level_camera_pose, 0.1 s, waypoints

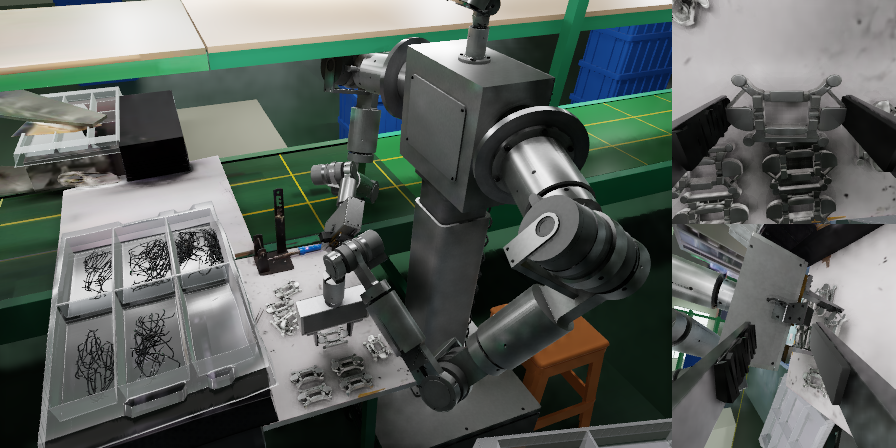R -2 789 954, -14 44 -89, -37 81 46, 40. L -8 932 874, -2 96 26, 95 -6 30, 79. Camera 985, 0 56 83, 100 0 0
R499697488486544411463581546040 L498733468498596526595494530079

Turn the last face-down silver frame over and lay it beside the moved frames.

L497733467494598521594498533068
